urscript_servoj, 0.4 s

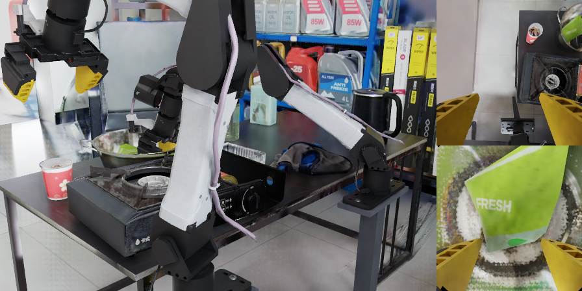R joints 25 147 132 -56 1 0, 520 -60 30, 30 14 -94, 42 -91 0, 94. L joints 13 76 97 -83 6 11, 274 346 303, 48 1 -88, 1 -100 0, 94. Camera -439 720 436, 65 -70 -29, -73 -68 0
servoj([0.4306, 2.5602, 2.3075, -0.9793, 0.0110, 0.0003]) # right
rq_move(1) # right
servoj([0.2220, 1.3248, 1.6896, -1.4465, 0.1050, 0.1949]) # left
rq_move(0) # left

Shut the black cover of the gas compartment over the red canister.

servoj([0.4302, 2.4559, 2.3415, -1.0419, 0.0070, 0.0012]) # right
rq_move(0) # right
